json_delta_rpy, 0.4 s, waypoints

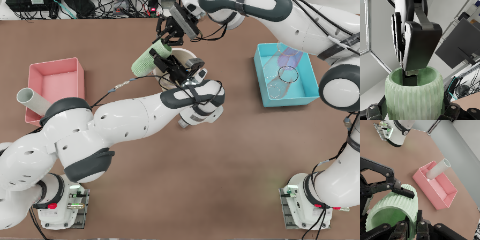R 522 91 356, -24 78 -58, 51 61 61, 9. L 507 96 325, 72 66 22, 58 -39 -72, 73. Camera -62 -14 1057, 35 2 -94, 0 -100 -2

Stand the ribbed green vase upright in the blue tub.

{"right": {"position": {"x": 0.7, "y": -2.8, "z": 4.8}, "rotation": {"roll": -3.0, "pitch": -3.8, "yaw": -1.6}, "grip": 0.00}, "left": {"position": {"x": 2.8, "y": -2.0, "z": 7.1}, "rotation": {"roll": -1.3, "pitch": -3.0, "yaw": -1.0}, "grip": 1.00}}
